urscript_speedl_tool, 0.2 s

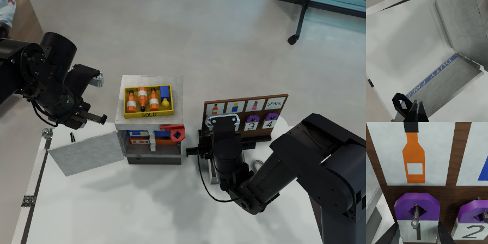R 91 671 446, -11 32 94, 99 0 12, 33. L -222 561 388, 8 97 22, 93 0 -36, 0. Camera 780, 1 82 58, 100 -1 0

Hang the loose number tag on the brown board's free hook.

speedl(in_tool([0.000, 0.000, 0.000, 0.00, 0.00, 0.00]), a=5) # right
rq_move(255) # right
speedl(in_tool([0.000, 0.000, 0.000, 0.00, 0.00, 0.00]), a=5) # left
rq_move(255) # left
